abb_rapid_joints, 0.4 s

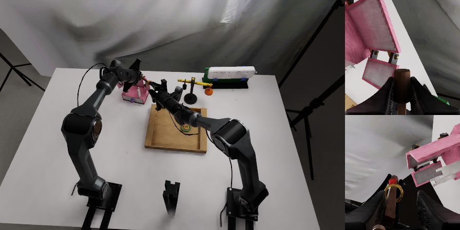R joints 42 122 -78 2 -32 109, 457 117 200, 75 65 -13, -33 20 -92, 35. L joints -1 113 -92 -19 33 -53, 519 187 209, 65 -26 -71, 58 -44 69, 17. Camera -119 -6 930, 51 2 -86, 5 -100 0
T_ROB_R: MoveAbsJ [41.8,122.1,-77.6,2.3,-32.4,108.7], vmax, fine, tool0;
T_ROB_R: g_MoveTo 35.4;
T_ROB_L: MoveAbsJ [-1.3,112.9,-91.9,-18.9,32.5,-53.4], vmax, fine, tool0;
T_ROB_L: g_MoveTo 16.5;

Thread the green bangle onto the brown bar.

T_ROB_R: MoveAbsJ [40.6,115.6,-67.3,0.4,-37.4,109.8], vmax, fine, tool0;
T_ROB_R: g_MoveTo 35.7;
T_ROB_L: g_MoveTo 0.0;
